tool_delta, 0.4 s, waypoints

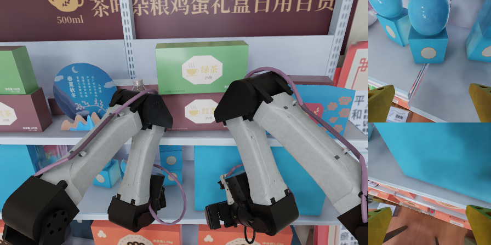R 109 577 539, -21 66 72, 96 -1 29, 94. L -162 588 613, -28 48 83, 95 0 32, 94. Camera 364, -1 47 88, 100 3 0

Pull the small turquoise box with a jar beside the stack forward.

R499496498502499500500 L545496589500499501500
